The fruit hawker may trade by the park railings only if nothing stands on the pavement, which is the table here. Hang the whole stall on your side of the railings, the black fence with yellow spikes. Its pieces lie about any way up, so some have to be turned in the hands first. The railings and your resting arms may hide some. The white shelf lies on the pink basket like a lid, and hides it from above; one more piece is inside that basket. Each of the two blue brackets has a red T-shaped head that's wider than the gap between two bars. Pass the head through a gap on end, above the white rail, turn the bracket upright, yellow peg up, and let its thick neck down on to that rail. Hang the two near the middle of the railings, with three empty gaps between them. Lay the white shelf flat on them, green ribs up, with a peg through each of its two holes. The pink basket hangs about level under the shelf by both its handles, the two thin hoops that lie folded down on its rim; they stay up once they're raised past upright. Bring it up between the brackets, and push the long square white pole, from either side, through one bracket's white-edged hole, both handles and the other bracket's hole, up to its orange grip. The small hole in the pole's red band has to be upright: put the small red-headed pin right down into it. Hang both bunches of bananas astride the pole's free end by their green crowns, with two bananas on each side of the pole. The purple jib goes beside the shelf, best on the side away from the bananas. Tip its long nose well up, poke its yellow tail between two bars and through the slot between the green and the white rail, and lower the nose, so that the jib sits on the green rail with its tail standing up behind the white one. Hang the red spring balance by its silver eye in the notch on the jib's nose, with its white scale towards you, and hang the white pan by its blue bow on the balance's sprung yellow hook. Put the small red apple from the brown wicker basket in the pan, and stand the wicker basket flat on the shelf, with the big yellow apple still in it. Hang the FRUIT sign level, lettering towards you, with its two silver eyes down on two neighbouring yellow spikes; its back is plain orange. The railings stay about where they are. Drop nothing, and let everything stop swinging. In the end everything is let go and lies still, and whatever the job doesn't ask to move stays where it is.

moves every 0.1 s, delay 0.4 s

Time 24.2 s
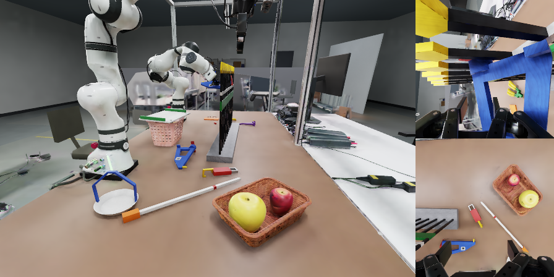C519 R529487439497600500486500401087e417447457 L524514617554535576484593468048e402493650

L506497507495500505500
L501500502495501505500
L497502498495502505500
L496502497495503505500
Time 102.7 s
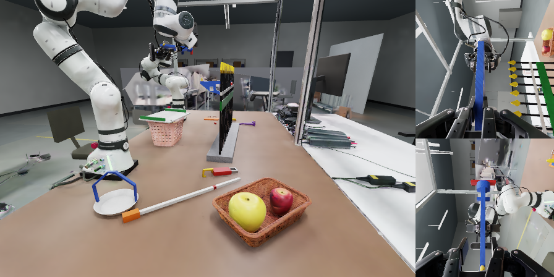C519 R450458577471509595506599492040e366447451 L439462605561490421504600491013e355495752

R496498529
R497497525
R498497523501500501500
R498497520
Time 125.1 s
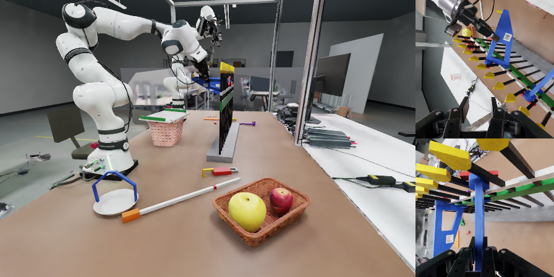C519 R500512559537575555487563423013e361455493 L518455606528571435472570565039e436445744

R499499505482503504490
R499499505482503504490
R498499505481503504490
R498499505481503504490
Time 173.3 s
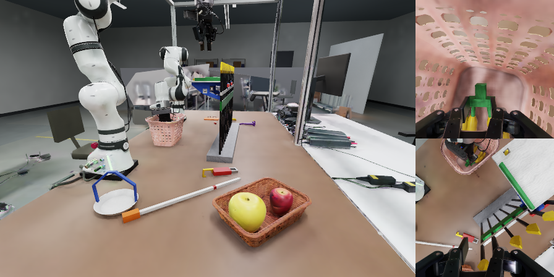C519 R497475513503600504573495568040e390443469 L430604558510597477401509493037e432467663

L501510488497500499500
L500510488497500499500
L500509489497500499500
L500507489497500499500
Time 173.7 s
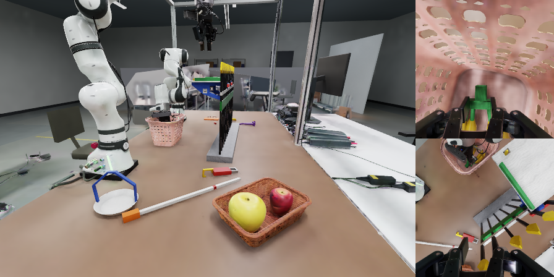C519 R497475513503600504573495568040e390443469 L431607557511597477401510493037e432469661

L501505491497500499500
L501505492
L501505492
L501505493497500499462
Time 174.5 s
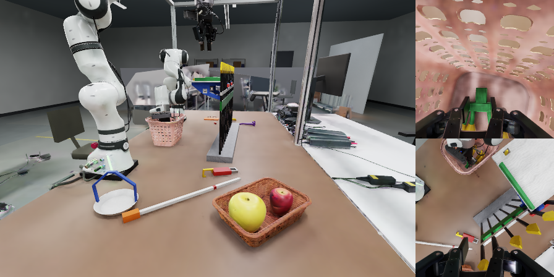C519 R497475513503600504573495568040e390443469 L431609555511596475401510493035e432471659

L501501502501500500495
L502501502
L502501502
L501501502
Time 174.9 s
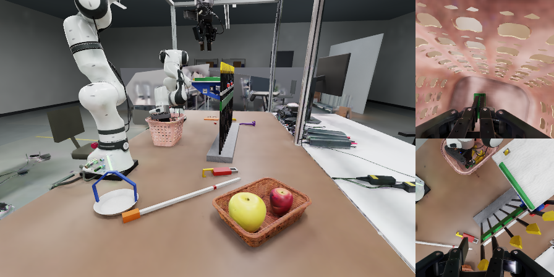C519 R497475513503600504573495568040e390443469 L430609553511596474401510493000e432472659

L501501502
L501501502
L501501502
L501501502
L501501502
L501501502
L501501502
L501501502
L501501502
L501501502
L500501502
L500501502
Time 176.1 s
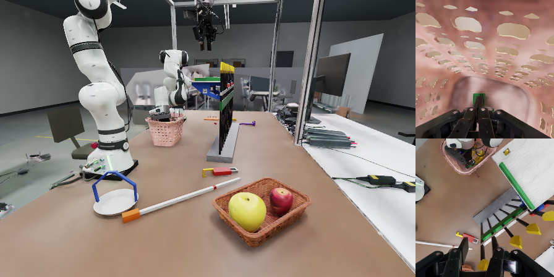C519 R497475513503600504573495568040e390443469 L431609553511596474401510493000e432472659

L500501502
L500501502
L500501502
L500501502
L500501502
L500501502500500500538
L500501502500500500538
L500501502500500500536
L495502502500501500526
L491502502500501501517
L489502502500502501507
L488500500
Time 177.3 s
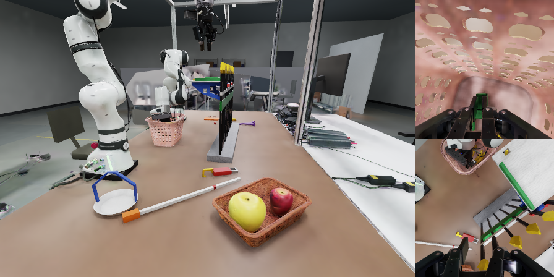C519 R497475513503600504573495568040e390443469 L433609553512596474401510491021e432472659

L491497499
L494492496
L497490496
L499490496
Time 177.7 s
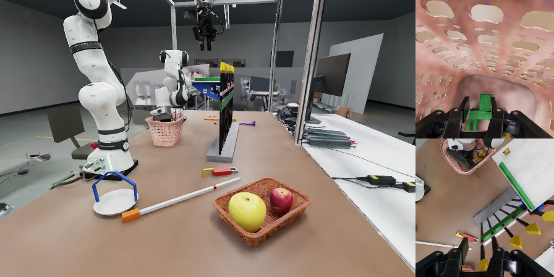C519 R497475513503600504573495568040e390443469 L432612555512596476401510492038e433473658

L501491496
L501493498
L501496498498500500500
L501498498497500500500
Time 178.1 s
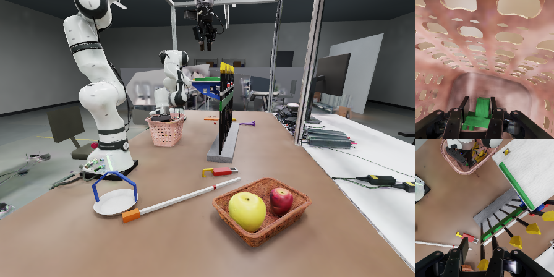C519 R497475513503600504573495568040e390443469 L430611554511596475401510493038e432473658

L502500499497500500500
L502501500497500499500
L502502502
L501503503
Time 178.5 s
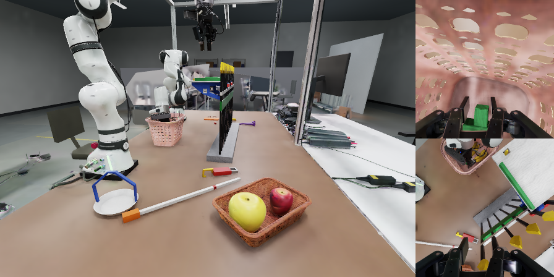C519 R497475513503600504573495568040e390443469 L430609553511596473401510493038e432472658

L501503504
L501503504
L502503504
L502503504
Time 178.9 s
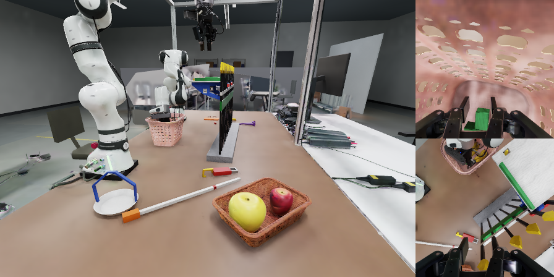C519 R497475513503600504573495568040e390443469 L431609552511595471401509493038e432472658

L501503504
L501502503
hold
hold
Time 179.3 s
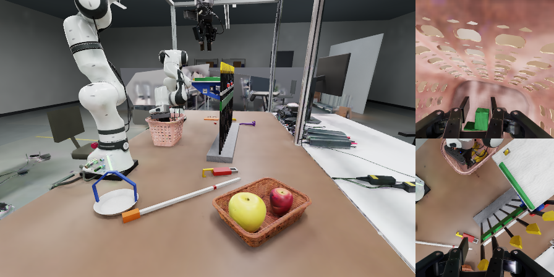C519 R497475513503600504573495568040e390443469 L431609552511595471401510494038e431472658

hold
hold
L499499502500501501500
L497498504501503502500
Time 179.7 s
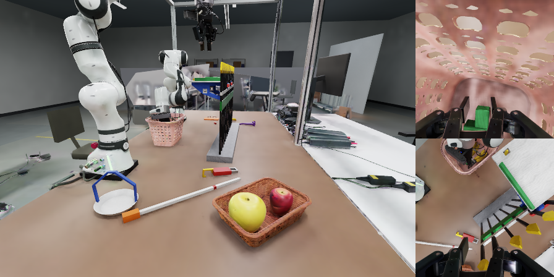C519 R497475513503600504573495568040e390443469 L431610553512595471401510493038e431472658

L496498506502505503500
L496497508502506504500
L496497509503507504500
L497497510503507505500
L497497508503505504500
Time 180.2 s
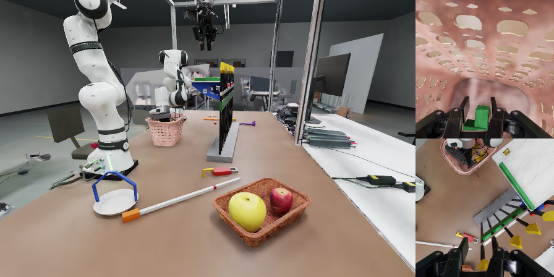C519 R497475513503600504573495568040e390443469 L430610553511595470401509494038e432472659

L498498506502504503500
L498498504502502502500
L497498503502502502500
L497498502502502502462
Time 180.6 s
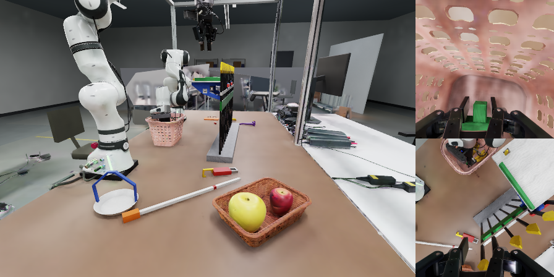C519 R497475513503600504573495568040e390443469 L430609555507595471400507499038e435472659

L498498502502501502462
L500498503501501501465
L501499503501501500475
L500499503501500500478
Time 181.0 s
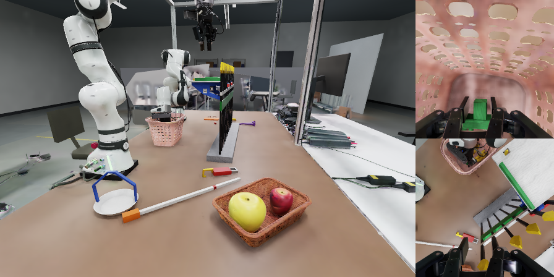C519 R497475513503600504573495568040e390443469 L429609555505596471400506500035e436471660

L500500502501500500479
L500500501501500500479
hold
hold
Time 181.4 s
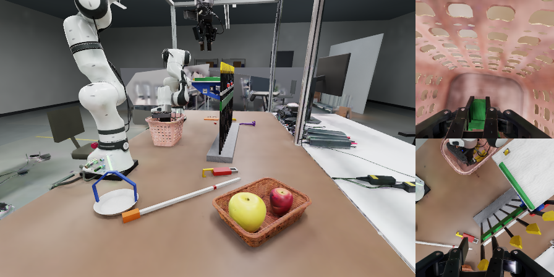C519 R497475513503600504573495568040e390443469 L429609556504596472400505501021e437471660

hold
hold
hold
hold
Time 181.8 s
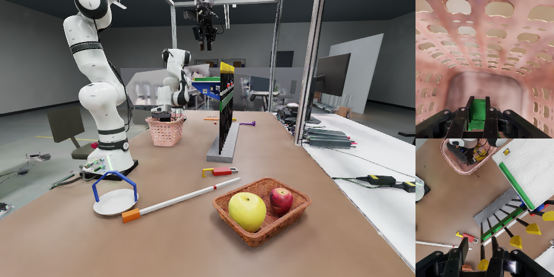C519 R497475513503600504573495568040e390443469 L429609556504596473400504501021e437470661

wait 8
L500493500
L500486501
L500471504
L500458507
L501448512
L501443516
L502442519
L502442520
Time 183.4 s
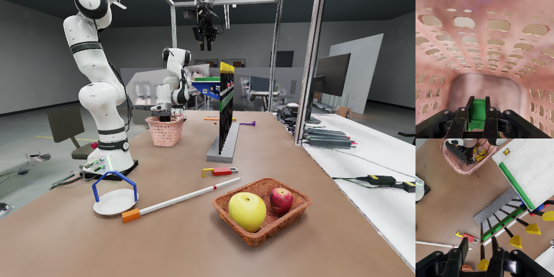C519 R497475513503600504573495568040e390443469 L429603555504596473400504501021e437467664

L502443520
L501444520
L502445519
L502445518
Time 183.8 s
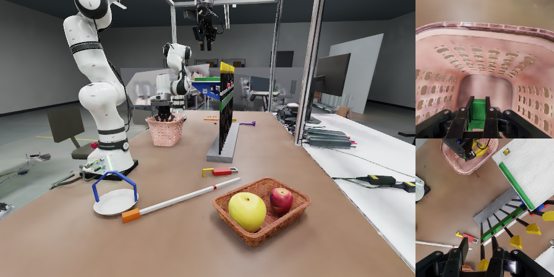C519 R497475513503600504573495568040e390443469 L429586557503596473400504501021e437459673

L502444517
L503444516
L503460512
L504477509
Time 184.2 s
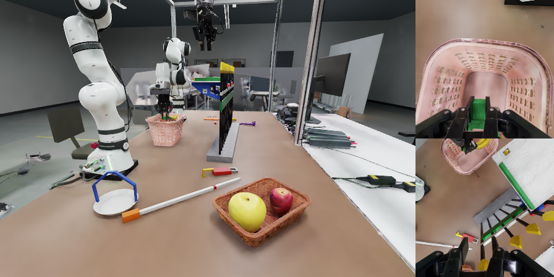C519 R497475513503600504573495568040e390443469 L428571560503596473400504501021e435452683

L503493505
L503502502
L503503500
L503502499
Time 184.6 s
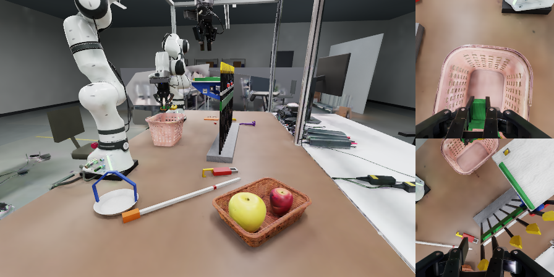C519 R497475513503600504573495568040e390443469 L428555564504596473400504502021e431447692

L502500497
L501500497
L500499497
L499499497
